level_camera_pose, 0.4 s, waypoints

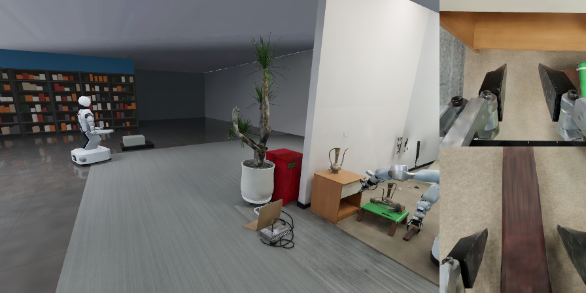R 1806 1242 1684, -60 69 -40, -55 0 83, 67. L 1363 919 1841, -25 87 44, 87 0 50, 30. Camera 1271, 0 24 97, 100 0 0
R951810671440569460445500583067 L841730710475587544587500550030

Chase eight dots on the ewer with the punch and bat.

R954803673429554454445500584068 L868739704486596525586499551030
